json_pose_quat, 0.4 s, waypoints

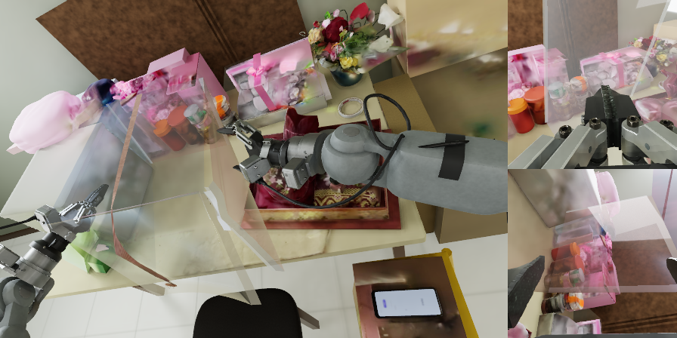R 602 234 381, 48 87 -11, 33 -6 94, 100. L 562 551 416, 89 -42 -18, -43 -90 -3, 0. Camera 147 -38 862, 59 32 -75, -2 -92 -40
{"right": {"position": [0.602, 0.234, 0.381], "rotation": [0.059, 0.298, 0.682, 0.665], "gripper": 0.100}, "left": {"position": [0.562, 0.551, 0.416], "rotation": [0.132, 0.748, -0.178, 0.625], "gripper": 0.000}}

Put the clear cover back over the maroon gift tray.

{"right": {"position": [0.621, 0.138, 0.404], "rotation": [0.072, 0.319, 0.665, 0.672]}, "left": {"position": [0.611, 0.440, 0.436], "rotation": [0.159, 0.743, -0.216, 0.613]}}
